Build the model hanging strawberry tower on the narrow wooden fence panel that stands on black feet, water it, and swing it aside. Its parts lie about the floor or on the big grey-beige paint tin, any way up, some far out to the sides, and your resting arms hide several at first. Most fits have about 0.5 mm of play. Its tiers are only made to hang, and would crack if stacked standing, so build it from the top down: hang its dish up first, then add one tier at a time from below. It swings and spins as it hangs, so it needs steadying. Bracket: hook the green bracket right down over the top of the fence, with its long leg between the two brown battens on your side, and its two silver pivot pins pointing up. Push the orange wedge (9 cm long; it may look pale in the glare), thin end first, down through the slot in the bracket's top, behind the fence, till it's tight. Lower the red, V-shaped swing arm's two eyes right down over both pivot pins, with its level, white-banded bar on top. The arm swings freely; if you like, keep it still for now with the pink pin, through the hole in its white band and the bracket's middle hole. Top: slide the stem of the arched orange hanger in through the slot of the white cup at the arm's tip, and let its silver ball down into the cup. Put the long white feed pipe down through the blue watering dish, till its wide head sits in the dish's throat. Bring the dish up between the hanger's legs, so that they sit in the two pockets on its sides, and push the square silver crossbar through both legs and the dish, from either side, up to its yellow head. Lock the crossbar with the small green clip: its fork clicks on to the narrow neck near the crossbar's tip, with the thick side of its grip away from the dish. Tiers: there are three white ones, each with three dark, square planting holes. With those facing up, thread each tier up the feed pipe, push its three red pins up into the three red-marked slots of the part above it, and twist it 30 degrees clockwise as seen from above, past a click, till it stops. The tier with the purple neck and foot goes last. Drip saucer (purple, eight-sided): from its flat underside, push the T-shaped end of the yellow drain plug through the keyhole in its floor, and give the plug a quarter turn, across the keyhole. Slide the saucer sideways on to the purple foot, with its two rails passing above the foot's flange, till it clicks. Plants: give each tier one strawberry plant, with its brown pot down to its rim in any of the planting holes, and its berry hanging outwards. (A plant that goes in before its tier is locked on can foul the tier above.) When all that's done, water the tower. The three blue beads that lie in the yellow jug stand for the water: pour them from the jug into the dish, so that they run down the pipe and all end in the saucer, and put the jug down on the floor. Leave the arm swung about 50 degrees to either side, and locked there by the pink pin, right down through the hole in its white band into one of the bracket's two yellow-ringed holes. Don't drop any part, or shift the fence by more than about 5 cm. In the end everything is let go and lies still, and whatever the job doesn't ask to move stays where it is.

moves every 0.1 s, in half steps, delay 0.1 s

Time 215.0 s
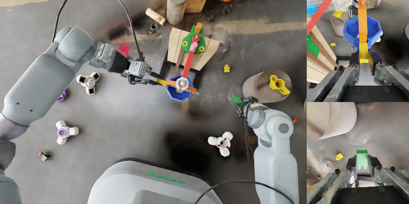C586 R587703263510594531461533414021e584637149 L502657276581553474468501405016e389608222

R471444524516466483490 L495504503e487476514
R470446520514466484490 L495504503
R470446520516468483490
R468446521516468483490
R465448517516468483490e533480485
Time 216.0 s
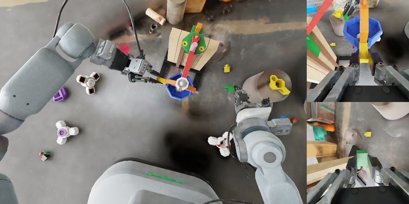C586 R571676274508576564525561425021e597629142 L501658277580553473467501405016e387603227

R479472505512482491490
R480478503511484493490 Le493486506
R478474504513482493490 Le493484506
R480472503512482491490
R486484502507488494490
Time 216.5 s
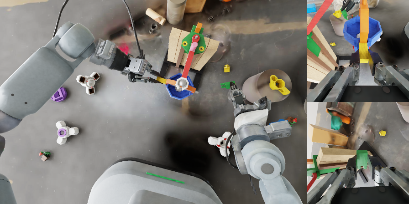C586 R565668276502567575543567439021e602624138 L501658277580553473467500405016e387602228

R488488501505490497490
R488488501507490496490
R490488501507492494490e502494491
R491490498505492495490 Le495488503
R490488501505492497490 Le493486506
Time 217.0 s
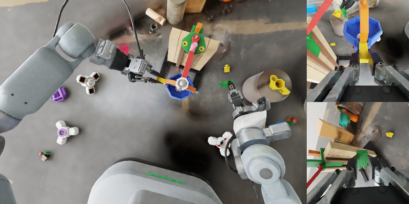C586 R562665277498562578550568447021e604622137 L501658277580553473467500405016e387602228

R492488502505492497490
R490490502505492497490
R494496500503494497490
hold
hold
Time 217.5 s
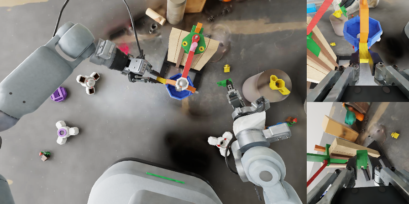C586 R560662277495559581555569453021e606620136 L501658277580553473467500405016e386600229

hold
R486484502509488494490
R472466503520476489490
R465460501524472488490
R466464496522472488490
R466468496522470488490
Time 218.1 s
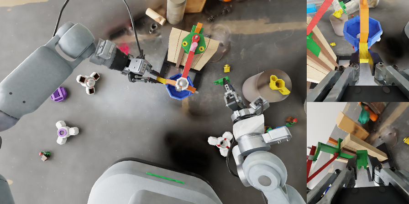C586 R554655278485547587566570473021e611615134 L501658277580553473467500405016e386600229

R468468496522470488490
R474474494522472488490
R475476492524474488490
R477480491524474488490
R477482489522472490490
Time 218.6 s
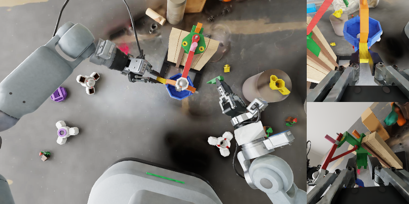C586 R545645277465530589576565508021e617607133 L501658277580553473467500405016e386600229

R483484490522472488490
R485484491524474488490e510488506
R487486491524474488490e506494507
R492488492524474488490
R494492493524474488490
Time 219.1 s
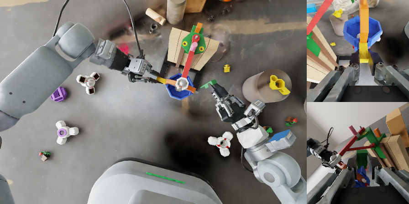C586 R538641273446517583575554538021e620603134 L501658277580553473467500405016e386600229

R494494493524474488490
R496500491523472486490
R498500492523472484490
R500504494521474484490
R500504494521474484490
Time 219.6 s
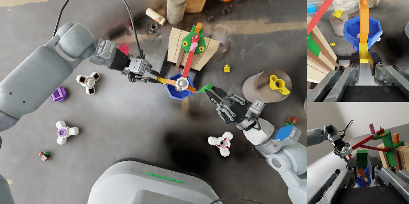C586 R535638269426507567565532569021e623603140 L501658277580553473467500405016e386600229

R499508494519472485490
R497508497519472485490
R496512501518472483490
R495514503518474483490
R500508508512484489490
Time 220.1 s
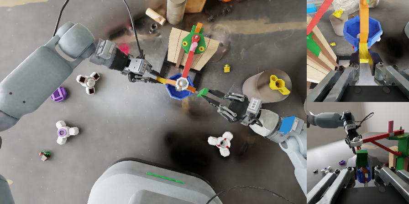C586 R532641266412510546546510588021e623606148 L501658277580553473467500405016e386600229

R500506508506490492490
R495508505506490492490
R491510506506488492490
R491510506506488492490
R494508508506490492490
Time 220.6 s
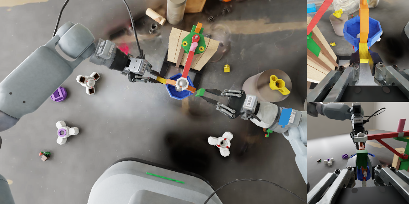C586 R530643266408514535536501593021e622608155 L501658277580553473467500405016e386600229

R498504507503496497490
R500498506
R501498504
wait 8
R499506502501500498490
R499512504
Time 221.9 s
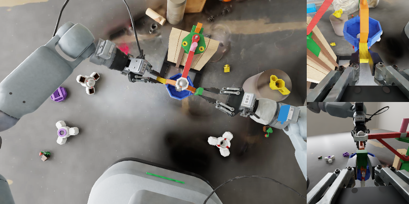C586 R530644267407516533533498594021e621609158 L501658277580553473467500405016e386600229

R497514505501500498490
R495514505
R495514503
R498514500
R500516500
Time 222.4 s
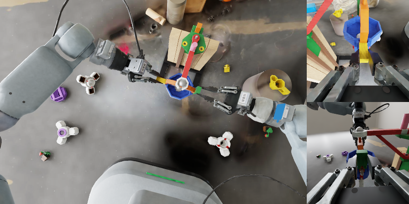C586 R529647268407516533533497594021e620611159 L501658278580554473468500405016e386600228

R500518498
R500512498
R500506498
R500504498
R500504498
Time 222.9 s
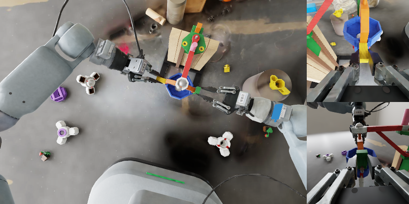C586 R529649268407516533533497594021e620612159 L501658278580554473468501405016e386600228

hold
R500506498
R500508500
R500512500
R500514500
R500510500
R500508500
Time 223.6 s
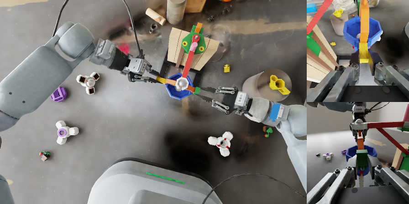C586 R529651268407516533533497594022e619612160 L501658278580554473468500405016e386600228

R500510500
R500512500
R500512500
R502510500
R501510498
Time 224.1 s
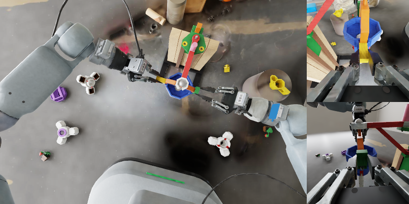C586 R529651268407515533533496594022e619613160 L501658278580554473468501405016e386600229

R501510498
R501510498
R501510498
R501510498
R501510498
R501510498
R501510498
R501510498
R501510498
R501510498
R500506500
R500500500500500500490 L500502500
R500500500500500500522 L500502500500500500522
R500502500500500500522 L500502500500500500522
R500502500500500500519 L498502500500500500518
R500500500500500500506 L492504508500498502506
L490504509
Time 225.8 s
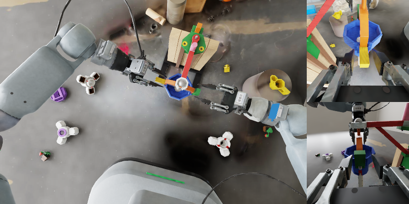C586 R529652269407515533533496594041e619613160 L502657277580552472467501406035e386600229

L490504509
L490504509
R526498489 L469490516
R551496481 L446476524
R569492478 L438466530
R567486481 L438466532
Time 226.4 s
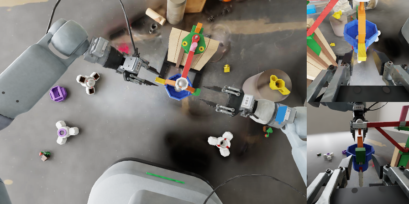C586 R535651266407515533533496594042e620611158 L496654278580553471467500406036e384597228

R541492490 L437492527507496513524
R516500498 L434520523514494523524e468452490
L434528515512496524517e470452487
L432530509509496520505
L431532512509496518500
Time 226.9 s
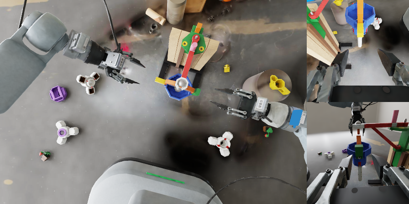C586 R541650264407516533533496594042e623607156 L481655282573564478469502405059e378588225

L429532512509496518500
L431532512508496516500
L428532510508498516500
L428534510506498517500
L429532512506496517500
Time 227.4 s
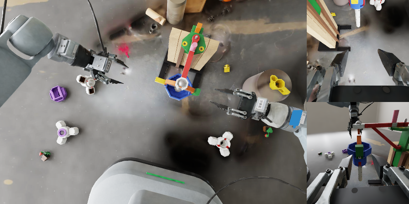C586 R541650264407515533533496594042e623607156 L465663284563576484470505405060e373582221

L425534515506496517500
L425534513506496517500
L425534513504496515500
L425534513504498517500
L423534514504498517500
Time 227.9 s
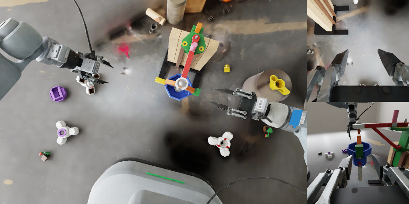C586 R541650264407515533533496594042e623607156 L448671286553584488471505405060e371578218

L427534513506496517500
L423536514506496517500
L424534511504498517500
L424534511504498517500
L425534513504496517500
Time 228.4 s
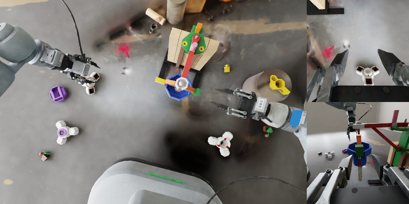C586 R541650264407515533533496594042e623607156 L432679288540591493470505405060e370577217

L424536511503496518500
L424536511503498518500
L426538511504498517500
L428538510504498517500
L430540508503498518500
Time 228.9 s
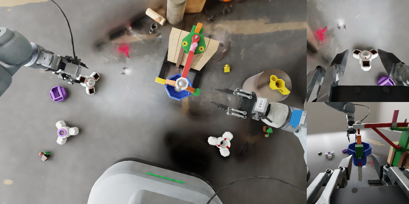C586 R541650264407515533533496594042e623607156 L415688290527596496471504405060e370577216

L431542512503498520500
L454526508501498512500
L462524506501498510500
L458528507503498514500
L458530507503498514500
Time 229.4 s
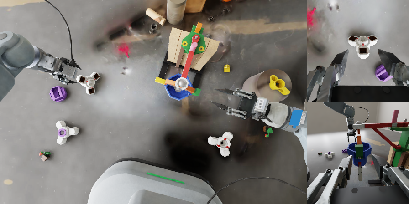C586 R541650264407515533533496594042e623607156 L405696292516599497470502405060e371579217

L472518503500498508500
L479518505500498506500
L479520505502498508500
L479518505502498508500
L480514503501500506500
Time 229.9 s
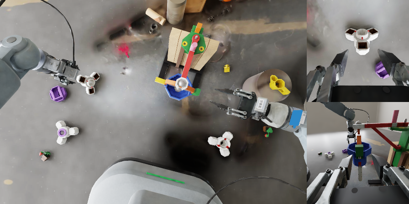C586 R541650264407515533533496594042e623607156 L400702292508600498471501404060e372581219

L483514504501500506500
L483514504501498506500
L485514504500498506500
L482512503500498506500
L485506504
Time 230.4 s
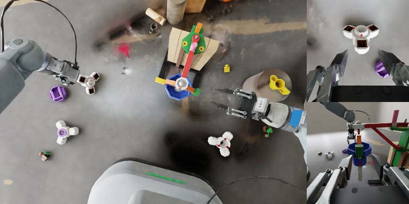C586 R541650264407515533533496594042e623607156 L398705292505600498470500405060e373583220

L487500505
L489500505
L489500505
L489498505
L489498505
L489498505
L489498505
L489498505
L491498504
L495500503
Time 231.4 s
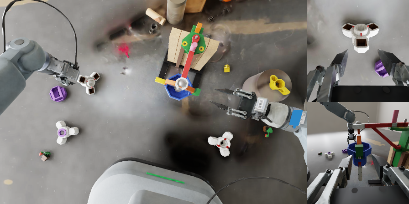C586 R541650264407515533533496594042e623607156 L397706292504600498471499404060e373584220

L497500503
hold
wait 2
L498516500
L498534500
L501546496500502500500
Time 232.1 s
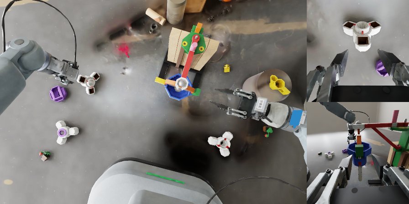C586 R541650264407515533533496594042e623607156 L397708294503600499471500404060e374585220

L498544492
L498530492
L499524494
L501524496
L501522496
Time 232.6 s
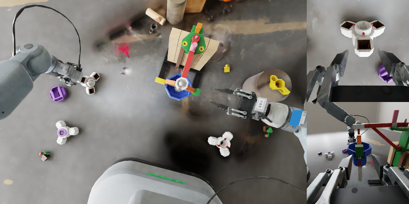C586 R541650264407515533533496594042e623607156 L396715293503600499471500404060e376589222

L499518496
L499516496
L500518494
L500518494
L501512496
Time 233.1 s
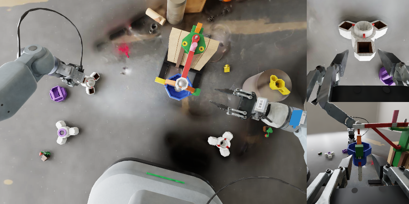C586 R541650264407515533533496594042e623607156 L397720293503600499471500404060e378591223

L501508496
L501508496
L501506496500500500460
L501504496500500500460
L501502496500500500460
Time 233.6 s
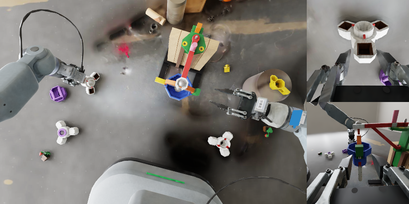C586 R541650264407515533533496594042e623607156 L397722293503600499471500404045e378592223

L501502496500500500461
L501502496500500500461
L501502496500500500461
L501502498
L501502498
L501502498
L501502496
L501502496
hold
L501502498
L501502498
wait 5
R496518499504500515540 L501472498
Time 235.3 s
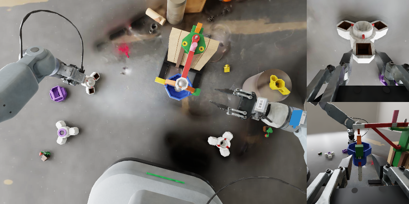C586 R541650264407515533533496594042e622608156 L397722293503600500471501404040e378592222

R494536500507500529540 L501442498
R496540499503500520540 L501450506
R495538503502502516529 L522452507503504489490
R487530507505502521518 L538442494503504479490
R481538505505500521508 L528438497505504478490
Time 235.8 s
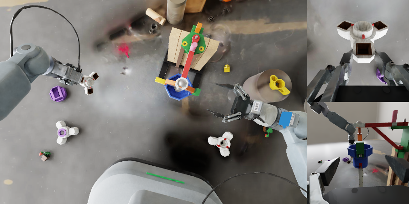C586 R540655264406496533533497594096e615617159 L399712291508600499470502405040e374586220

R463526516504500517500 L536458495505504478490
R443512527504502515500 L550476487503502479490
R439502522503500514500 L546482488502500483490
R469502510502500508500 L552486487503500479490
R493500506 L564490484504498474490
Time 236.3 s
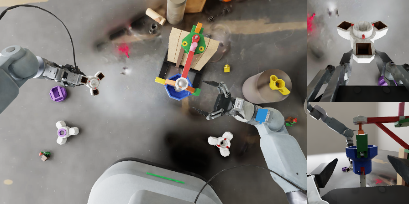C586 R529659267407481533534498594101e603627166 L409704288526596502471510405040e370580215

L567496479502496475490
R499498502 L569498478502496477490
L569500480502496477490
R499498502 L571502478500494477490
R499496502 L571506478500492477490
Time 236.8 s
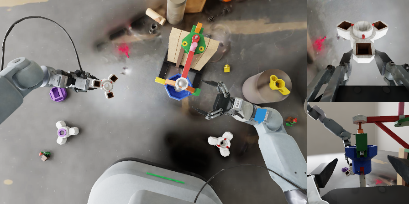C586 R529660267407481533534498594101e602628166 L426704283546589506478517404040e369580213

R499496502 L572508475500492477490
R497496503e491506498 L570508476498490478490
R497496503e491506498 L571508478498490478490e504528484
L573508477501488479490e504530484
L573508479501486479490
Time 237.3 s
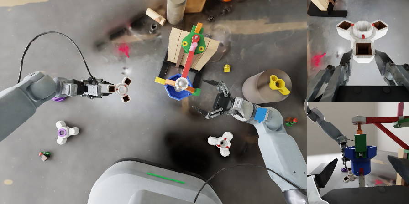C586 R529660268408481533534498594101e602629166 L443706278562578511491520403040e370584211

L573508477499486480490
L571508480499486480490
L571508480497486482490
L573510479497484482490
L574508481497482482490
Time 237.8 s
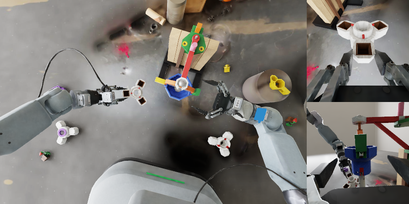C586 R528659268408481533534498594101e602629166 L460709273572567520508520402040e372592208

L573510477497482482490
L571508480498480484490
L573508479496480485490
L574508481496478485490
L572506484496478485490e526552466
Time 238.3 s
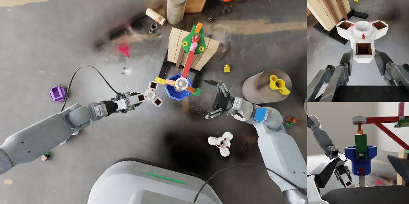C586 R528659268408481533534498594101e601629166 L476713269575558530526516405040e376601204

L574506483497476486490e528552464
L572504490497474486490
L548498494498486490490
L540498496497486495490
L539498507497482495490
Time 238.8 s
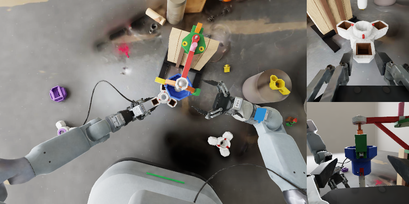C586 R528659268408481533534498594101e601629166 L493715264574552543546508411040e382612197

L555494496498484490490
L529496501499490494490
L522494505499490496490
L521492511500488498490
L529488507499490496490
